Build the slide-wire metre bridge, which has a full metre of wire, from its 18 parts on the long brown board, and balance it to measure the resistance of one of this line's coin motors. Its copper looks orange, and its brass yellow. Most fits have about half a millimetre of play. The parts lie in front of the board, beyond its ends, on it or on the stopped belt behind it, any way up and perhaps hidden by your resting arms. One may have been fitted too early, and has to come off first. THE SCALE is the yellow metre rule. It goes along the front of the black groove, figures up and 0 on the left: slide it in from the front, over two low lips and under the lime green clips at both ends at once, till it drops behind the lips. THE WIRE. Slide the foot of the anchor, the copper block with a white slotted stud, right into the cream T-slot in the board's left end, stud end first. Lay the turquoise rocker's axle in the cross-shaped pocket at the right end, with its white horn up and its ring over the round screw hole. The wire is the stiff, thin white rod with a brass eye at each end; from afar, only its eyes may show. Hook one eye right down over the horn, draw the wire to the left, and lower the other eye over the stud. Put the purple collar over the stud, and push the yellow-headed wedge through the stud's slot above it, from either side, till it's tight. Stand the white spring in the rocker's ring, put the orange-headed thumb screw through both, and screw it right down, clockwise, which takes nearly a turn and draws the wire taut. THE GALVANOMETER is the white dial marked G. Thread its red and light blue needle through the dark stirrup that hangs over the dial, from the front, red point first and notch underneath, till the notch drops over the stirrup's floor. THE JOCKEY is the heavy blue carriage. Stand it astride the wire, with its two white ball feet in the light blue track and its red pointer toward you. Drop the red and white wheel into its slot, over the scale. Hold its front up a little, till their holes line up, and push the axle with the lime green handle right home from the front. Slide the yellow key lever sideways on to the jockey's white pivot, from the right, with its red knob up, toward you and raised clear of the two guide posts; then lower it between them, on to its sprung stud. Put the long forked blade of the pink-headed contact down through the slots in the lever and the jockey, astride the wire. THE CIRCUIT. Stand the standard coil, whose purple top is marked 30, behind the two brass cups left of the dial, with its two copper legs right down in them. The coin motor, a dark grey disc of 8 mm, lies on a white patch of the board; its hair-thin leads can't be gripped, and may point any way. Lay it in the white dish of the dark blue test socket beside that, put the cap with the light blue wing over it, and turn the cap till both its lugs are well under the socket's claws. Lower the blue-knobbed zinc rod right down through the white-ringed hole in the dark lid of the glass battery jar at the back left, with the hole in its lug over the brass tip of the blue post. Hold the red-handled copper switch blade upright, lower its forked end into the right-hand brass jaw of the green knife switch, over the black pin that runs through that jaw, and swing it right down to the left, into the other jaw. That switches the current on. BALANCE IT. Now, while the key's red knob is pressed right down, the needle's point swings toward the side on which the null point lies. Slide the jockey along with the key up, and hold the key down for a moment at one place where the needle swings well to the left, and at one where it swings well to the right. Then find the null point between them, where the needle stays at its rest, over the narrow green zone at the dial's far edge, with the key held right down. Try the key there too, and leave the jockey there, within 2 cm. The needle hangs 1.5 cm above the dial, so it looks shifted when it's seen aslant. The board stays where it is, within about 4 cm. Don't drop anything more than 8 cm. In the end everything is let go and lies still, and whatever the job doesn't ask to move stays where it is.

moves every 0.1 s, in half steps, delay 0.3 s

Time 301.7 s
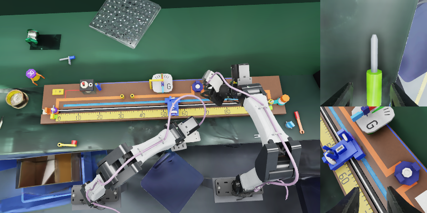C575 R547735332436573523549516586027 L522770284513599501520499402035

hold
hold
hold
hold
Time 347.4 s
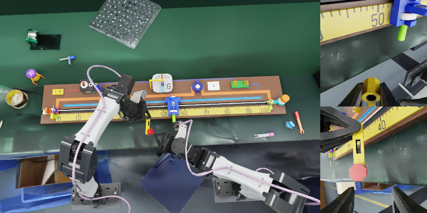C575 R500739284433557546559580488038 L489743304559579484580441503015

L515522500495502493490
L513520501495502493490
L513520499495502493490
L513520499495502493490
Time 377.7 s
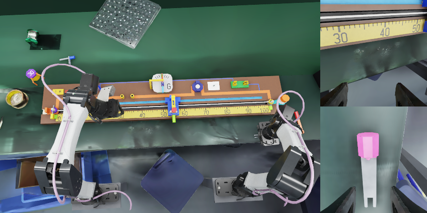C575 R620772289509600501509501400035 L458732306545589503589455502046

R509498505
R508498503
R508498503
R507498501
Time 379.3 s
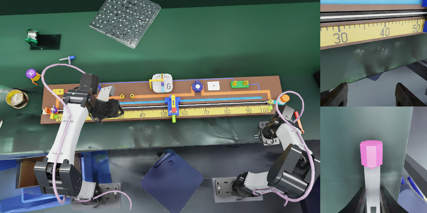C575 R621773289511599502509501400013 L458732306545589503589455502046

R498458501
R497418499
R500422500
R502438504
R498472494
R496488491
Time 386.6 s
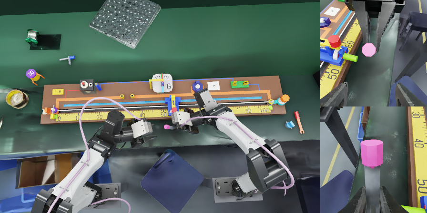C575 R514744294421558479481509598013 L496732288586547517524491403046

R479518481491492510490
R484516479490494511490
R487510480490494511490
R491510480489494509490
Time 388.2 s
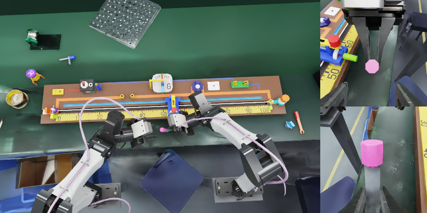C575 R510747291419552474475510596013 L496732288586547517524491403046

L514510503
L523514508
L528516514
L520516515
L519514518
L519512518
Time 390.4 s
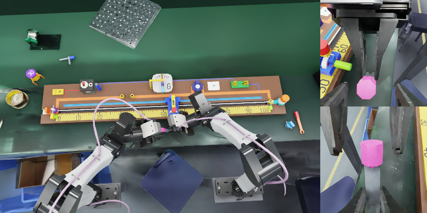C575 R510747291419552474475510596013 L504738289587547517524490403046

L503494503
L502496504
L500498500
hold
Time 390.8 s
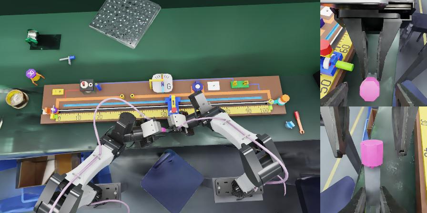C575 R510747291419552474475510596013 L505737290587547518524491403046

hold
hold
L499500498499500498460
L499500498500500500460
L499500498500502500475
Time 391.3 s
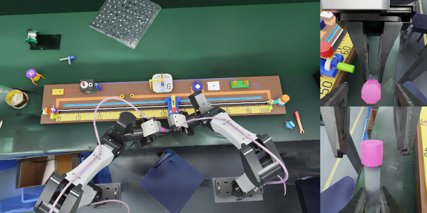C575 R510747291419552474475510596013 L505737290587546518524491403046

L500500500500500500485
L499500498500500500485
L499500498500500500485
hold
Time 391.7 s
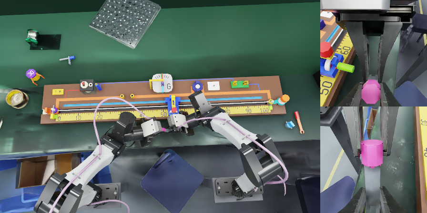C575 R510747291419552474475510596013 L505737290587546518524491403016

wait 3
R500500500500500500526
R500500500500500500526
R500500500500500500521
hold
R538480512
R576456526
R569456525
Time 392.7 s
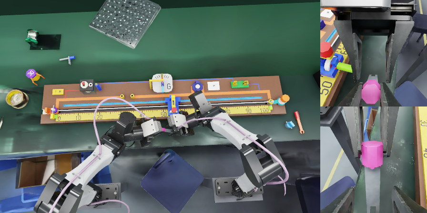C575 R510747291419552474475509596038 L505737290587546518524491403016

R543464514
R512484488499494503500
R499492483497494503500
R498492490497496503500
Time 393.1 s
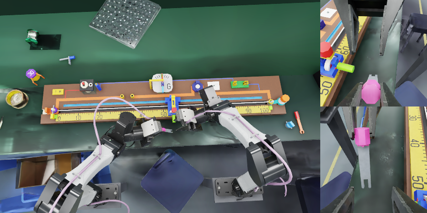C575 R519743296419554478479509597038 L505737290587546518524491403016

R497492493
R498494494
R497494499
R496496502
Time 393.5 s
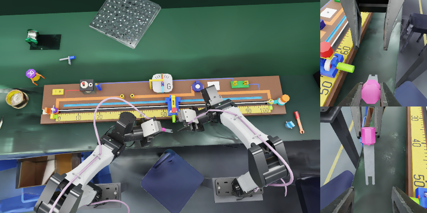C575 R520742295419554476477509597038 L505737290587546518524491403016

R497496503
R498498505
R498498505
hold
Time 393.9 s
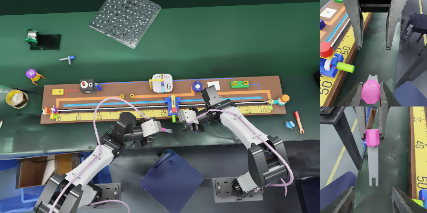C575 R519742294419552474476510597038 L505737290587546518524491403016

hold
hold
hold
hold
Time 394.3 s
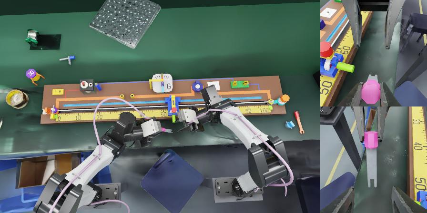C575 R519741294419552475476509597038 L505737290587546518524491403016

hold
R525486502498506494500 L500472500
R549470503496510491500 L500442500502502504490
R562470512493520483500 L504416509501502508490
R563478521492528477500 L509396520504502509490
R551492517492526475500 L505422517500502511490
R552502515485530471500 L503446523498504520490
R560502518484536468500 L506458528495504528490
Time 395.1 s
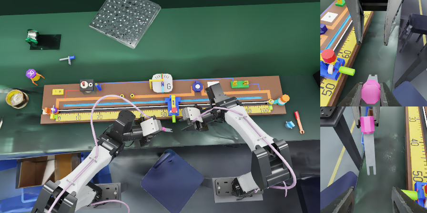C575 R524737296419554478481512597038 L505728291586547518524492403016

R570498522485544465500 L512462547495508535490
R574494525487546464500 L515478555495508539490
R576496526485548465500 L513506555492510543490
R576500526483550466500 L509526551491512545490
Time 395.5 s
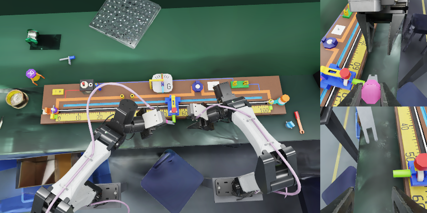C575 R531736298422561485497520598038 L507714296584552519524497403016

R578502525483550466500 L507532547491514545490
R578498523484550468500 L508532544492516543490
R578494525486552467500 L506532539492516538490
R578494525487552469500 L503532533492516536490
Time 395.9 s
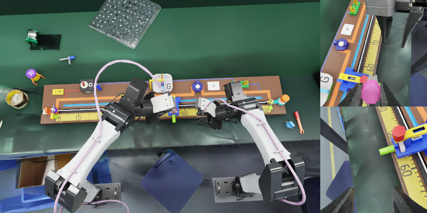C575 R540735302429570497521525594038 L511709307575565516520501402016

R569508525487548471500 L501536528491516534490
R560520522489542474500 L502536525490516533490
R544522516494530481500 L501552523489516529490
R531516511498520486500 L501562522488514527490
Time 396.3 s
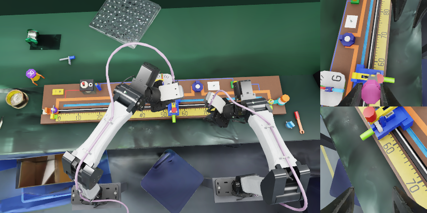C575 R550733305439579506545528585038 L514710316565576512514504401016

R525512509500512489500 L496562511486512523490
R520510507501508491500 L494562502488508518490
R519510505503508492500 L493558494490506513490
R518508505503506492500 L495554493492504508490
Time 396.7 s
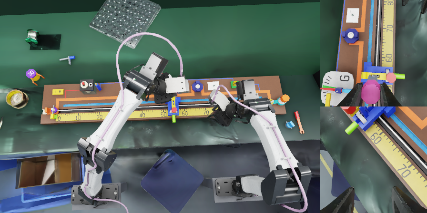C575 R554735307445583509557529577038 L517713323557582508507504400016

R514508503502506495500 L499548498494504507490
R510504502 L503530503
R504502500 L507514506
L503520503
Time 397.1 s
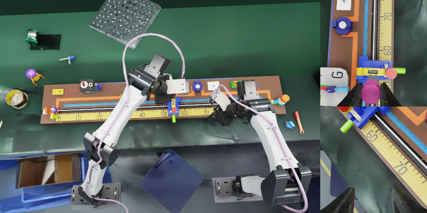C575 R556736307447584511559527576038 L516722322551586502505499400016

L503524501
L500524500
L501514502
L501506502
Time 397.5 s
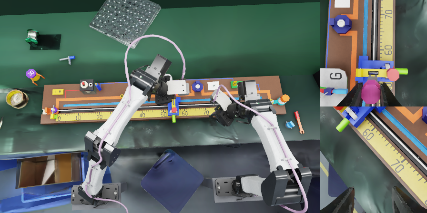C575 R557736308448585512561526575038 L516725323551586502505499400016

L500496500
L500494500
L499494498
L498494496
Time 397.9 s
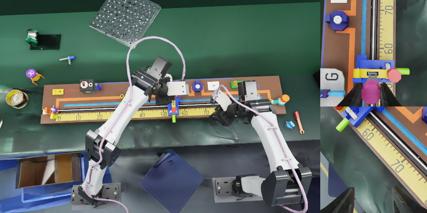C575 R557736308448585512561526575038 L516728323550586501505499400016

L498494496
L498494496
L499496498
L499496498
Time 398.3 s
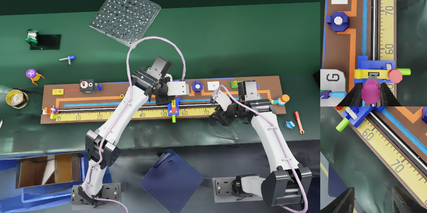C575 R557736308448585512561526575038 L516728323550586501504499400016

hold
hold
L501502497
L501506497501500497490
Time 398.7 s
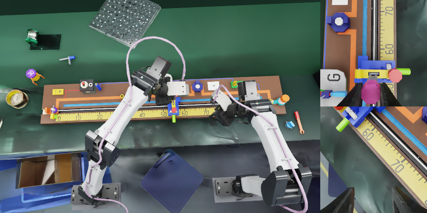C575 R557736308448585512561526575038 L516727323551586502504500400016

L501512497
L502514499
L507512506
L508514508
L508514508
L508520508
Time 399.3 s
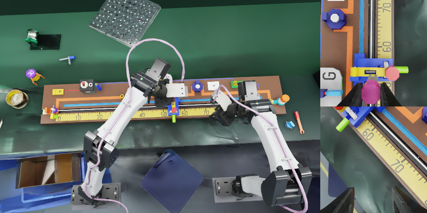C575 R557736308448585512561526575038 L515729322550587501504499400016

L508524508
L508526508
L508524508
L508522508
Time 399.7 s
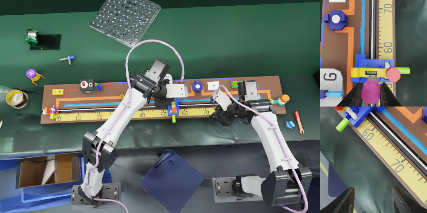C575 R557736308448585512561526575038 L515729322551586502504500400016

L508520508
L506520508
L506520508
L505520507
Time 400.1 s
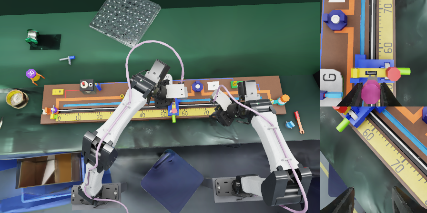C575 R557736308448585512561526575038 L516730322551586502504501400016

L504520505
L501518502
L500514500
L500512500
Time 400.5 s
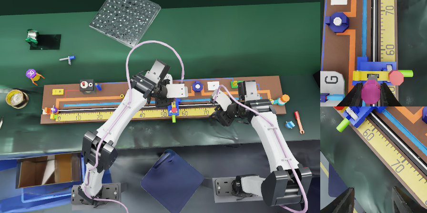C575 R557736308448585512561526575038 L516731322552585503503502400016

L499508498
hold
hold
hold
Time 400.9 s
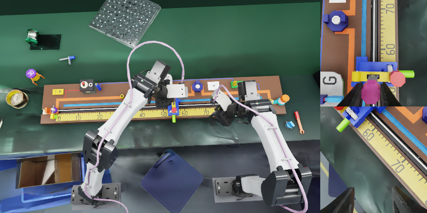C575 R557736308448585512561526575038 L516733323552585503503501400016

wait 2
L500504500
L500508500
L500510500
L500510500
L501508502
L501506502
L501506502
L501506502
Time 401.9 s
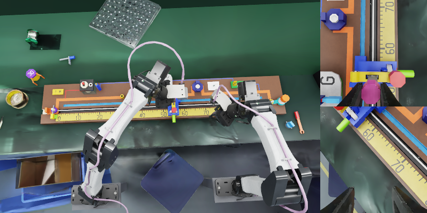C575 R557736308448585512561526575038 L516734322552586502503500400016

L498504501
hold
hold
hold
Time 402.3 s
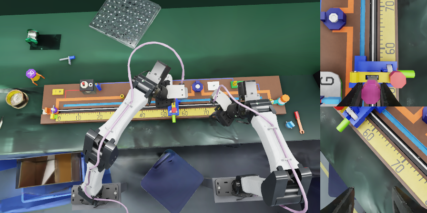C575 R557736308448585512561526575038 L516734322552586502503500400016

hold
L501502502499500503490
L501508502
L501512502
L501514502
L501516502
L501520502
L500520500
L502516499
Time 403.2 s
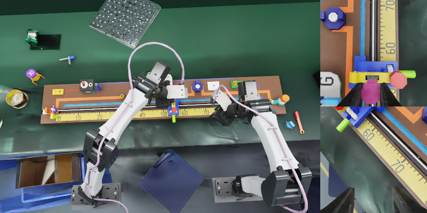C575 R557736308448585512561526575038 L516735323551586502503501400016

L502514499
L500512500
L500512500
L502512499
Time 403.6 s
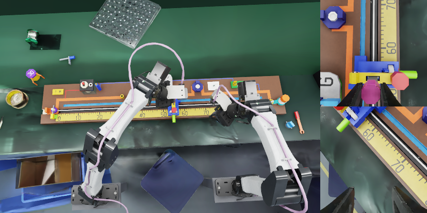C575 R557736308448585512561526575038 L516736323551586502503501400016

L500510500
L500508500
hold
hold
hold
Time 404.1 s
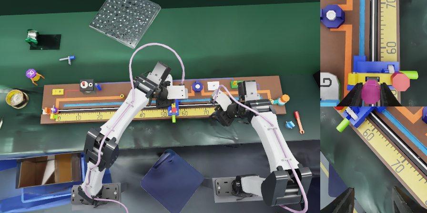C575 R557736308448585512561526575038 L517737323551586502503500400016

L500504500501500502490
L500510500
L500512500
L500516500
L500518500
L500518500
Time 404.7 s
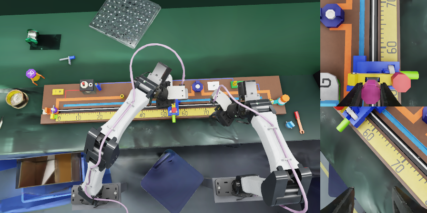C575 R557736308448585512561526575038 L517738323550586502503500400016

L500512500
L500506500
hold
hold
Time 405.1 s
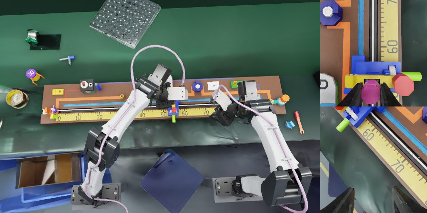C575 R557736308448585512561526575038 L517741323550587502503500400016

L500508500
L500514500
L500512500
L500512500
L500514500
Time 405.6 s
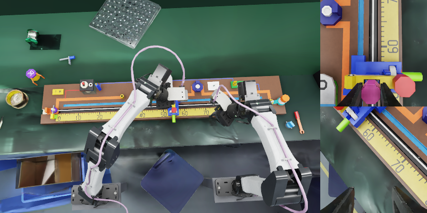C575 R557736308448585512561526575038 L517742323550587502503501400016

L500516500
L500512500
L500506500
hold
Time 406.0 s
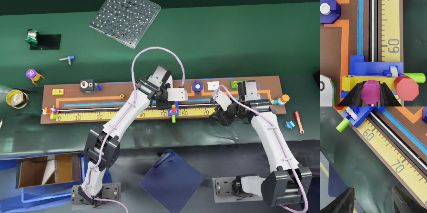C575 R557736308448585512561526575038 L517744323550587502503501400016

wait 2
L500500500500500500514
L502500499500500500513
L500498500500500500511
L499496498
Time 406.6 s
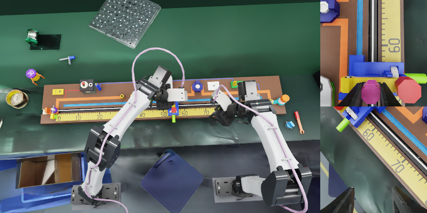C575 R557736308448585512561526575038 L517745323550587502503501400017

L492488497
L485478496
L477456497
L471434497
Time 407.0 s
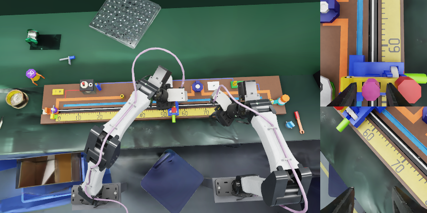C575 R557736308448585512561526575038 L517745323550587502503501400028

L476432500
L483436505505500496500
L489448500505500496500
L494454496507502495500
L496452500508502494500
